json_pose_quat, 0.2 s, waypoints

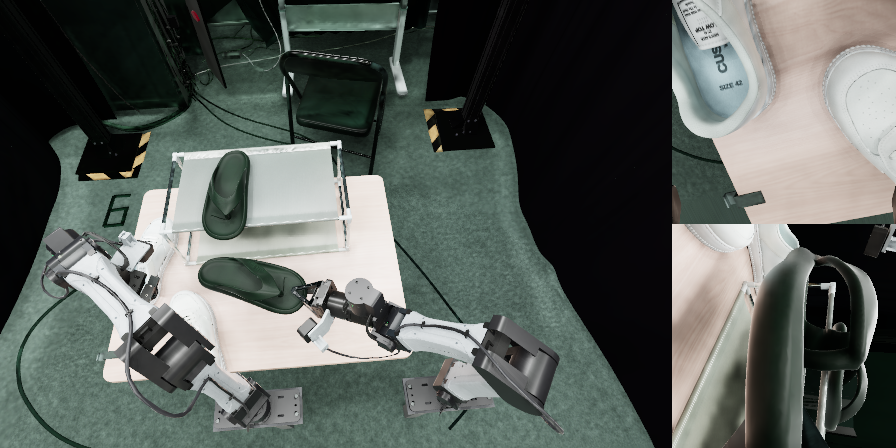R 218 113 181, 41 88 -23, 12 20 97, 14. L 263 497 182, 20 8 -98, -32 -94 -15, 98. Camera -89 42 995, 51 -3 -86, -8 -100 -1
{"right": {"position": [0.218, 0.113, 0.181], "rotation": [0.127, 0.182, 0.764, 0.605], "gripper": 0.014}, "left": {"position": [0.263, 0.497, 0.182], "rotation": [0.059, -0.980, 0.169, -0.091], "gripper": 0.098}}

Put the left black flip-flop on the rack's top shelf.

{"right": {"position": [0.199, 0.086, 0.188], "rotation": [0.224, 0.322, 0.749, 0.535], "gripper": 0.000}, "left": {"position": [0.269, 0.547, 0.171], "rotation": [0.058, -0.989, 0.037, -0.128]}}
